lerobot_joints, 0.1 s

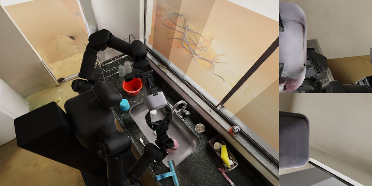R joints 19 -25 -11 -136 -78 -8 57, 291 -186 518, 14 55 82, 97 -25 0, 94. L joints 40 151 60 -101 27 -45 -5, 289 -173 522, -24 -91 -34, 9 33 -94, 54. Camera -12 -460 1181, 33 49 -81, 83 -56 0
{"right_j1.pos": 18.9, "right_j2.pos": -25.5, "right_j3.pos": -10.7, "right_j4.pos": -135.8, "right_j5.pos": -78.2, "right_j6.pos": -8.4, "right_j7.pos": 57.1, "right_grip.pos": 100, "left_j1.pos": 40.1, "left_j2.pos": 151.3, "left_j3.pos": 60.1, "left_j4.pos": -101.4, "left_j5.pos": 26.9, "left_j6.pos": -45.0, "left_j7.pos": -5.4, "left_grip.pos": 57}

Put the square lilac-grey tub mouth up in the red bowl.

{"right_j1.pos": 19.1, "right_j2.pos": -25.7, "right_j3.pos": -11.2, "right_j4.pos": -136.1, "right_j5.pos": -78.7, "right_j6.pos": -8.2, "right_j7.pos": 57.0, "right_grip.pos": 100, "left_j1.pos": 39.4, "left_j2.pos": 151.1, "left_j3.pos": 60.0, "left_j4.pos": -100.6, "left_j5.pos": 27.9, "left_j6.pos": -46.0, "left_j7.pos": -6.7, "left_grip.pos": 90}
